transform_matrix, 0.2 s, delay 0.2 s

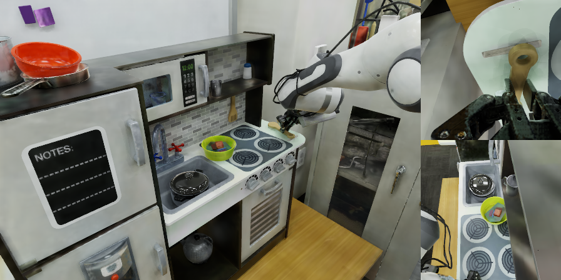R 777 -397 95, 45 -12 -89, 25 97 -1, 18. Camera 199 424 584, 69 -54 -48, -63 -78 -4
matrix: -0.859 0.249 0.448 0.777 0.218 0.969 -0.120 -0.397 -0.463 -0.005 -0.886 0.095; gripper: 0.018

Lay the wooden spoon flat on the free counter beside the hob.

matrix: -0.857 0.247 0.452 0.781 0.217 0.969 -0.118 -0.401 -0.467 -0.003 -0.884 0.089; gripper: 0.000
